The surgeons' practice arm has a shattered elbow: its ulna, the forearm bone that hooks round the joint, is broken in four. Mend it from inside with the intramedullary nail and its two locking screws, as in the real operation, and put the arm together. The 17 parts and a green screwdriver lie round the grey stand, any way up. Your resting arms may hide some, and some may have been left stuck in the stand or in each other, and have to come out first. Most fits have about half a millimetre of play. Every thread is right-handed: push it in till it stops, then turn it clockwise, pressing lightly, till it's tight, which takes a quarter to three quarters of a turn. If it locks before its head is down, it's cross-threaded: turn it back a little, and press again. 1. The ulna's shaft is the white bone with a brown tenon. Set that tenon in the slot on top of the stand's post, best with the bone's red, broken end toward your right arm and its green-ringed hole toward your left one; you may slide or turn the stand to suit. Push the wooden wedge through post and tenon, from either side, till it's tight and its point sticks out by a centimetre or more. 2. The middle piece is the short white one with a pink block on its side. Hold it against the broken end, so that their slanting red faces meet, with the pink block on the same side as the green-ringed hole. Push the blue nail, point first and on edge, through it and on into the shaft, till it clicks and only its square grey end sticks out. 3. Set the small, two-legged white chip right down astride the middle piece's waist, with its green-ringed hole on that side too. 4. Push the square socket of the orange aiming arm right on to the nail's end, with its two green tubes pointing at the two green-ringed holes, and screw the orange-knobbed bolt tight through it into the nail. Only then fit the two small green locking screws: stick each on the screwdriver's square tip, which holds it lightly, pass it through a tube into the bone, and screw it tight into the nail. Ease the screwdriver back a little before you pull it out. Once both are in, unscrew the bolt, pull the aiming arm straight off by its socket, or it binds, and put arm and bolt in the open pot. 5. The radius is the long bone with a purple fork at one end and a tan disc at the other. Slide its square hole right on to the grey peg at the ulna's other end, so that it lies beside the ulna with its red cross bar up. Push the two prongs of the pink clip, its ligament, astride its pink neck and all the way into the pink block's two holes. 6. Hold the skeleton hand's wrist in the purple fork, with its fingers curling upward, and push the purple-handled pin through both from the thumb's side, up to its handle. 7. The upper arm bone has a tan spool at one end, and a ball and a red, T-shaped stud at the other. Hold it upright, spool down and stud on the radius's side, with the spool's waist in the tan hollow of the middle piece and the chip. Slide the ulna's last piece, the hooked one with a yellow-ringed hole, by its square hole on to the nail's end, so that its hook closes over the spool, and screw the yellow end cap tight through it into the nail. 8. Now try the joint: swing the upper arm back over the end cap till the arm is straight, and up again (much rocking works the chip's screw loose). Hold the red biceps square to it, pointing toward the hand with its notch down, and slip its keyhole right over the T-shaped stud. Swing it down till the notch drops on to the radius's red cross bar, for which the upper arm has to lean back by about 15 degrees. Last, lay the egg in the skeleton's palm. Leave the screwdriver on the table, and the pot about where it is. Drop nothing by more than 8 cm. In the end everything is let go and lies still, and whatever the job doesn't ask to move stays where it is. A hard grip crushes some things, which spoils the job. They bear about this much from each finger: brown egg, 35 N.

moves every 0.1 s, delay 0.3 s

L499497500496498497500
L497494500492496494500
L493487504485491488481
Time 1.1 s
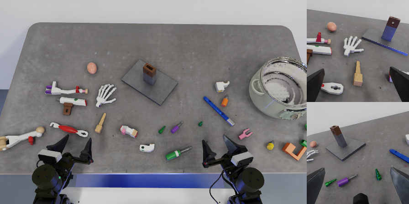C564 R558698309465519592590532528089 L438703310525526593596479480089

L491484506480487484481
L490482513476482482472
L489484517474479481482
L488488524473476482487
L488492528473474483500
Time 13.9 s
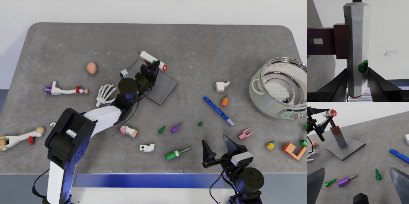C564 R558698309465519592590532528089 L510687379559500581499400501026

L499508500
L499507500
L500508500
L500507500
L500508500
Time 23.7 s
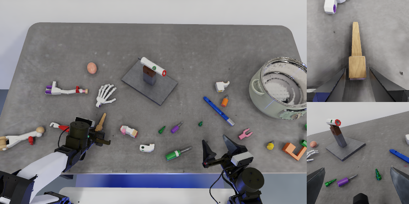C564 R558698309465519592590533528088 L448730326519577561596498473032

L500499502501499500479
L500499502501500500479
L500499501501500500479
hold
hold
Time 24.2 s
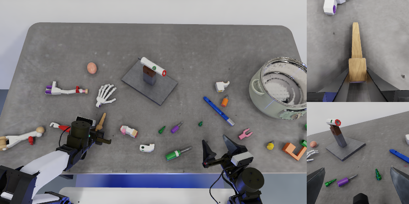C564 R558698309465519592590533528088 L448731327519577561596498473022

hold
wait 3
L500496500
L500492501
L502484508503503504490
L504480515506505508490
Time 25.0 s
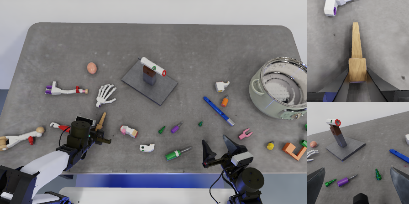C564 R558698309465519592590533528088 L448730327519577562596498474022

L510477530514510515490
L514477540519514521490
L519475549523515526490
L522473552526515529490
L526474550527513531490
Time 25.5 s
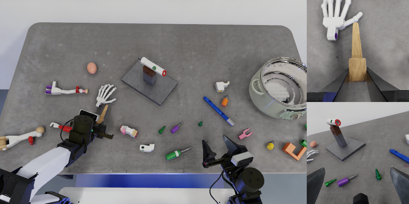C564 R558698309465519592590533528088 L451723335515571569593513466022

L529474547527511531490
L533474541527508532490
L534475536527506533490
L536479527526501534490
L536482520525498535490
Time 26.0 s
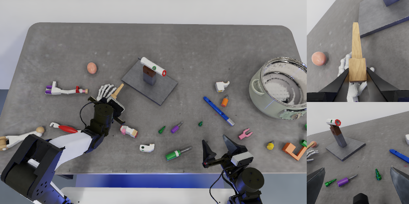C564 R558698309465519592590533528088 L463713357506544589566566463022

L534490507521494533490
L530496499518490530490
L521501494512490522490
L512503492508492516490
L503501496504495508490
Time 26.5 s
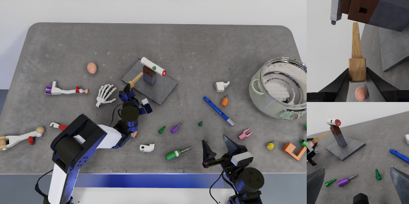C564 R558698309465519592590533528088 L482708366493508599521598494022

L499501498501498503490
hold
hold
hold
hold
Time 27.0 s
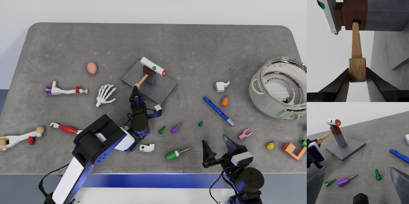C564 R558698309465519592590533528088 L486708364484496599503600505022

hold
L501501502500499500490
L501501503
L502501505499498501490
L502503505498498502490
L502503506
L502503505
L502503505
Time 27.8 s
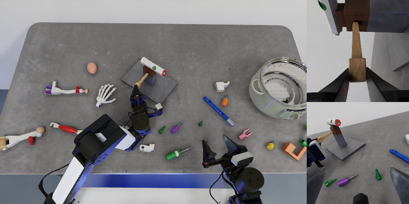C564 R558698309465519592590533528088 L487708365483496598503600505022

L502503505
L504502506
L506502507
L507502507
L507503507499503502490
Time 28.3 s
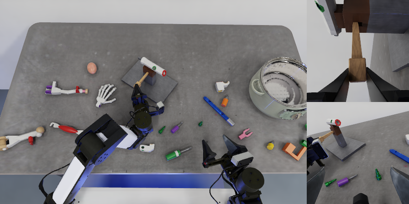C564 R558698309465519592590533528088 L488708366480497598503600504022

L507503506499504502490
L507503506500504502490
L507503505499504502490
L507503505499504502490
L507503505499504502490
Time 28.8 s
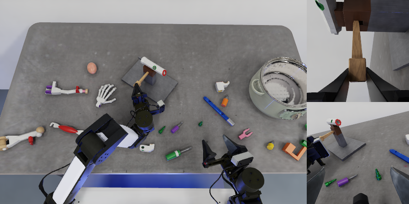C564 R558698309465519592590533528088 L487708367478497597503600504022

L507502505499504502490
L507503505499504502490
L507503505499504502490
L507503505499505502490
L507503505499505502490
L507503505499505502490
L507503505499505502490
L507503505499505502490
R499492500499499496500 L506502504499504502490
R498484501499498492500 L504502503499503502490
R494469506499495483500 L502502500500502501490
R492460510498493476500 L499501497500501501490
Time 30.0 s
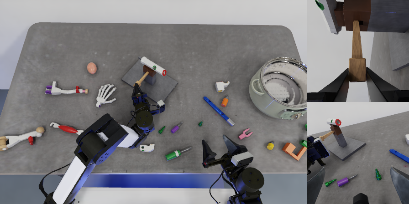C564 R558698309465520591590532528088 L487708367477497597504600504022

R488454520498490471500 L497500496
R486456527498489468500 L496499496500499499490
R481464535498487467500 L498498498
R478469539498486467500
R473479543498484467500
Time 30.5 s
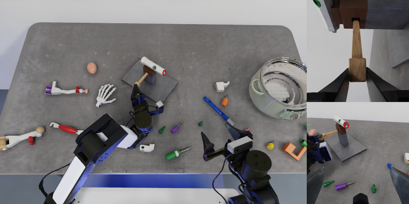C564 R554679314463534587592506538088 L486708366478497597503600504022

R470485544498483468500
R467495545498482470500
R465500545498482471500
R463509543498481472500
R462515541498481473500
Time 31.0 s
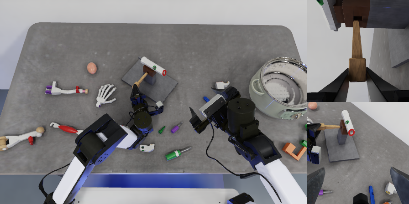C564 R541665334465554576573465558088 L486708366477497597504600504022

R461523538498480474500
R460527535498480475500
R462531529498481477500
R465533525498482479500
R474528517498486484500
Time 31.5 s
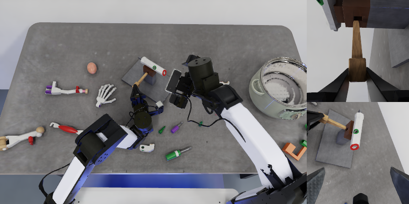C564 R523670355470570565533444576088 L486708366477497597504600504022

R482523510498489488500
R491513504499494494500
R496507501499497497500
R498505500
R498505500
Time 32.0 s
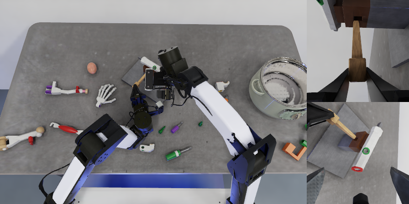C564 R510681365475578557501441581088 L486708366477497597504600504022

R498506500
R498505500
R498504499
R499502499
R499501500
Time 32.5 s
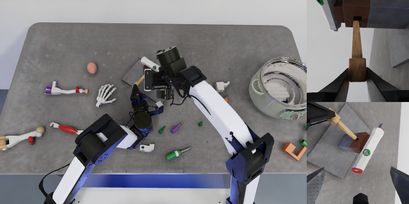C564 R510682365476579556499442581088 L486708366477497597504600504022

hold
hold
hold
hold
L501500501
L501501502
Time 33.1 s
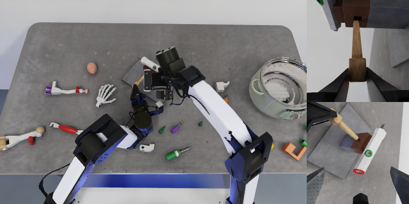C564 R509683365476579556498442582088 L486708366477497597504600504022

L502501503500500501490
L503503504
L503504504
L503504504500501502490
L502503505
L502503505
L503502505
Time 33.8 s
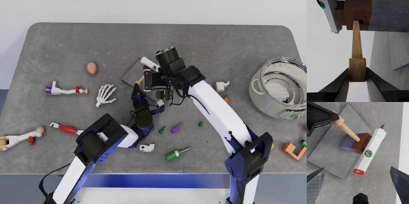C564 R509682365476579556498442582088 L487708367477496597504600505022

L504501505
L503501504
L503501503
L502501503
L501501502
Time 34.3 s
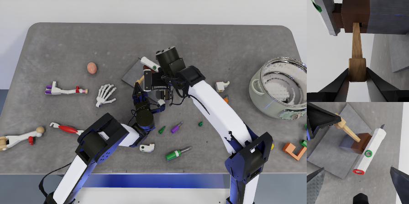C564 R509682365476579556498442582088 L488708368477496597503600505022

L501501502
L501501502
hold
hold
hold
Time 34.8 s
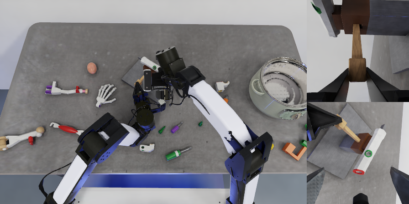C564 R509682365476579556498442582088 L488708369478496597503600505022

hold
L501500501
L502500502
L503500504
L504500505
L505500506
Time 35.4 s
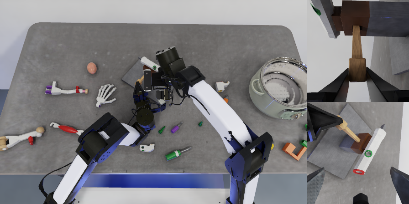C564 R509682365476579556498442582088 L489708369478496597503600505022

L506500507
L506500508
L506499508
L506499507
L506499507
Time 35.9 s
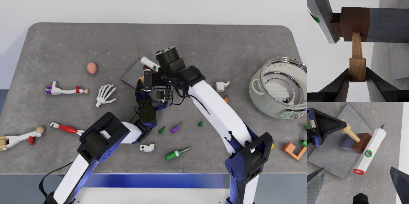C564 R509682365476579556498442582088 L491708372478496597503600505022

L506499506
L505499506
L505499506
L505499506
L504499505
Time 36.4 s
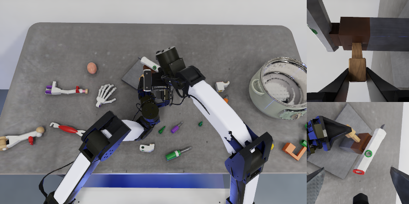C564 R509682365476579556498442582088 L493708375478496597502600505022

L504499504
L504499503
L504499503
L504499503
L505499502
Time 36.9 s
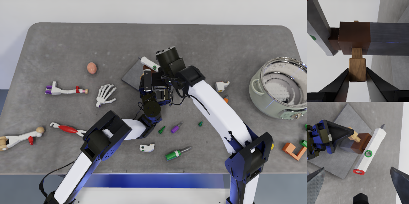C564 R509682365476579556498442582088 L494708376476496597503600505022

L505499502
L504499502
L504499502
L505499502
L504499502
L504499502
L504499502
L504499501
L504499502
R508502501499501500500 L503499500500501500490
R517505502 L501500499
R535510501497502500479
R546513501496503500479
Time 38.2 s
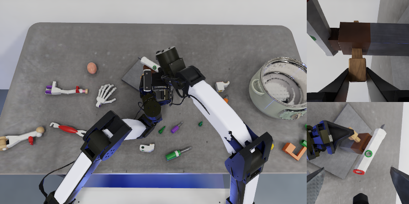C564 R509682365476579556499442582088 L494708377476496597503600505022

R555514498495504501470 L501500499500500500514
R557516495495503501481 L501499499500500500514
R557517489495503502472 L501500495500500500512
R556518486495503503481 L495501489499496499500
R553518481495503504486 L497497477498496499500
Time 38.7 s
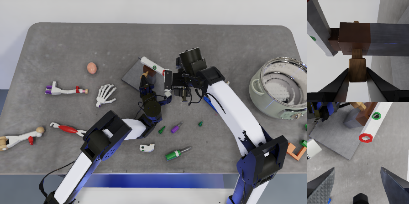C564 R529688365479583552504448585057 L495708377478496597503600505028

R552518478496503504495 L499492469498497498500
R549519472496503504500 L497485458495499497488
R548519469497504505500 L492480451492500497488
R544520464497504506500 L482479446490500497493
R541521462498504507500 L476483443489500498500
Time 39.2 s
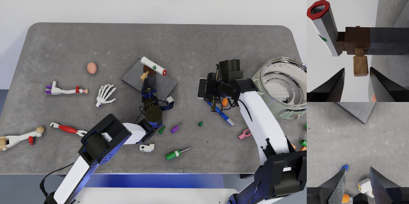C564 R557697356478586546514456589030 L497706369483499598503600502032

R536523460499505509500 L467492443489499499500
R532524460499506510500 L463497444490499499500
R526526469499510517500 L461504451492498495500
R522527478500513523500 L461506457493498491500
R519527486501516530500 L468510468493499481500
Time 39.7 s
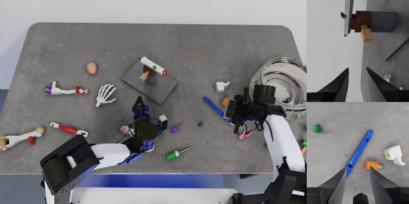C564 R578707338474585545528462588030 L490697344491515598505599485023

R518524491502518534500 L475512477493499472500
R517518492503518534500 L482514483492499464500
R516512491504518533500 L484514485491498460500
R511506492505514525500 L487514485490496459500
R507502493504510518500 L488515483488495459500
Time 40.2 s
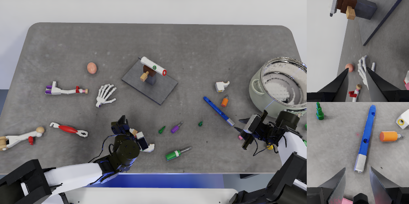C564 R591721329454571554562482576030 L477702327502531595530591470023

R502499497503504510500 L489516481486494460500
R498499498501501505500 L490516480484494460500
R496499498 L491516479484493463500
R497499498 L492516479483493466500
R497499498 L492512485487493475500
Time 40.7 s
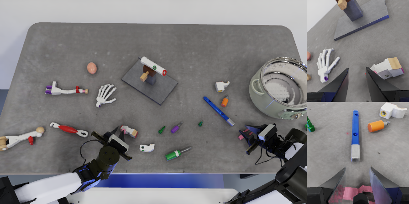C564 R596724327446552566577499563030 L472710319524544587576547456023

R497499498 L493508490490494482500
R497500498 L494502496496495491500
R498500499 L495500500500496497500
L494498503502496501500
L494497504502496501500
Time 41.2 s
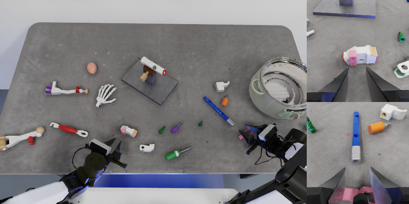C564 R596723326446551567577499563030 L471716310540550577589500454023

L494497504502496501500
L494497504503496501500
L495497503502497501500
L497498502
hold
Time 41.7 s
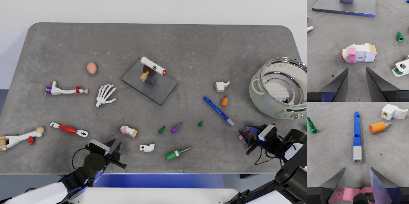C564 R596723326446551566577500563030 L470716310539550577590497456023

hold
hold
hold
hold
R498503503 L502502504
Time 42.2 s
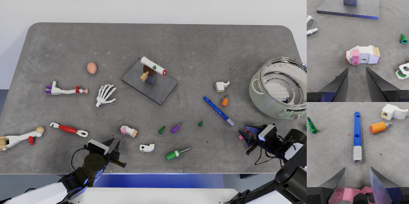C564 R596723326446551566577500563030 L469716311538549579591498458023

R495506507 L504505508
R491510512499500499500 L509506515
R490511514 L512505517
R492511513 L512504516502501499500
R497507509 L508500511
R498506507 L506500509
R498506507499501499500 L506502508
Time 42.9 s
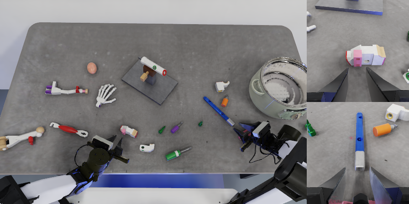C564 R591726330444551565576501565030 L471720315535551578591500459023

R497507506 L506503507
R498506506 L506501507
R498506506 L506502506
R499505504 L505501505
R500505504 L504501504
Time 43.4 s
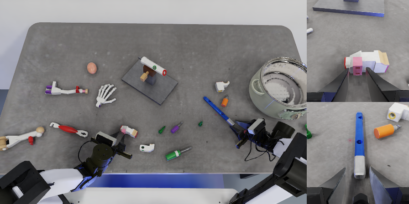C564 R589728333444552565576502564030 L473722319536551579591501458023

R499505504 L504501505
R500504503499501498470 L504500503501501499477
R502503501499501498470 L503499502501502499477
R502502500499501499483 L502499501500501499488
R502502500499501499485 L502499500500501499488
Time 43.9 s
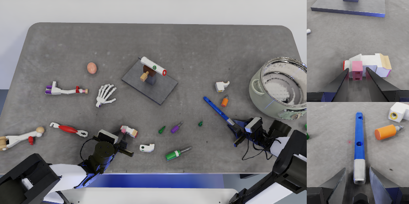C564 R587730335444552565576502564024 L474723322536550579591500459018

R502502501499501499485 L502499500500501499488
R502502501500501499485
R502502500
R502502500
R502502500
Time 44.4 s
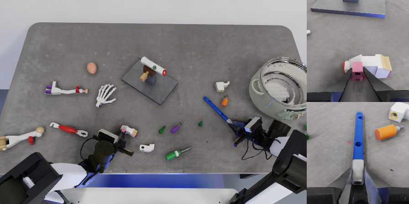C564 R587730335444552565577502564016 L474723322536550579591500458013

R502502500
R502502500
hold
R501496500 L500495500
R500492500 L500492501
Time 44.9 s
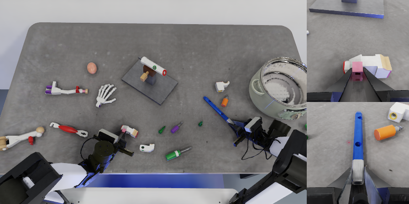C564 R587730336445552565577501564016 L475723322537550578590500457013

R495481499504497496490 L505484505
R488472498510494494490 L510480509499501501490
R475465495520488490490 L520474517499503502490
R467465492526483486490 L528474523498505502490
R463463490532480482490 L533471528498506502490
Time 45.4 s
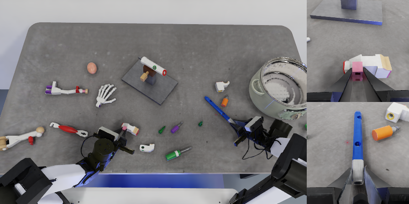C564 R588727335448554566577497563016 L476718324538548579590499457013

R461462487535479481490 L535471529498507502490
R460463482537479481490 L534469529499507503490
R460465478538479481490 L533467528499507503490
R462468477537480481490 L532467528498506502490
R464470476537481481490 L532468527498506502490
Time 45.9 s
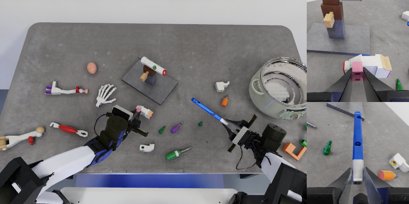C564 R574713330445541573554451568016 L491702337544548576587499450013

R476475489534488481490 L533479530498505502490
R486478502531494482490 L533488534499504502490
R500481523528504483490 L532503537498502502490
R509484535525510485490 L531511537
R513483538524513488490 L524513528
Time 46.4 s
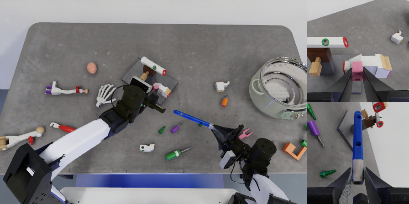C564 R560703321438521576518410540016 L508686353550548572582500443013

R513480536524513490490 L516512520
R509481525519509493490 L508506510
R505483516515507495490 L503504504
R500488507509502498490 L501502500
R498491502505500499490 L501502500
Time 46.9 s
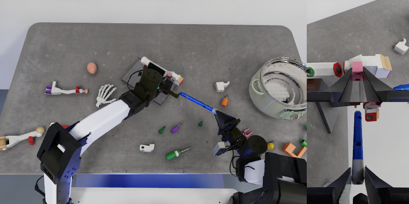C564 R564700336456507589502400509016 L519689367550549571582500442013

R497492500503498500490 L501502500
R497494500502498500490 L501502500
R497496500 L501502500
R497496499
R498497499
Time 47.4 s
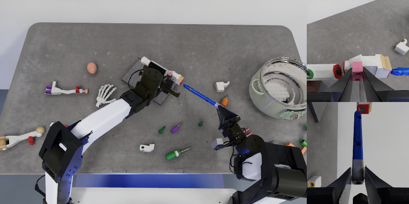C564 R566697339461501592499400500016 L519690367550550571582500442013

R498497500
R499498500
hold
hold
hold
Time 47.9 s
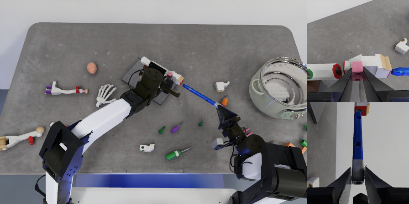C564 R565697339459500591499400499016 L519690367550550571582500442013

L499500500
L498500501
R499500500 L496500502
R498500501 L494501503
R497500502501501500490 L493501504
R496500504 L493500504
R497498504 L495499502
R497498504501501499490 L496499501
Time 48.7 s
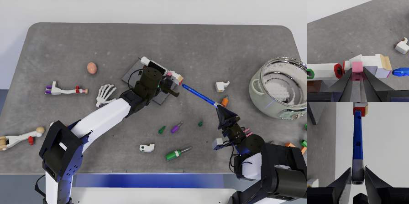C564 R564696339459499591499400499016 L519690368550550570582500442013

R497500503 L497499501
R498501503 L497498501
R500501502 L498497501
L499497500
L499497500
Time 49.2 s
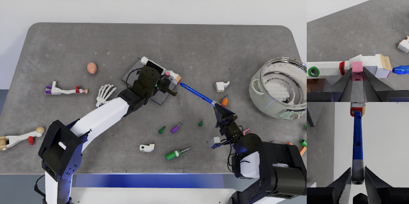C564 R562696340459498591499400498016 L517691369550551570582500442013

L499497500
L499498501
hold
hold
hold
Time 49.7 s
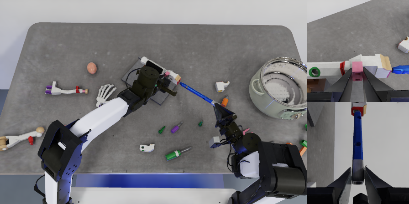C564 R562696340459498591499400498016 L517691369550550570582500442013

hold
R499500501
R498500502
R497500504500501499490
R496500504
R496500504
R496500504
R496500504
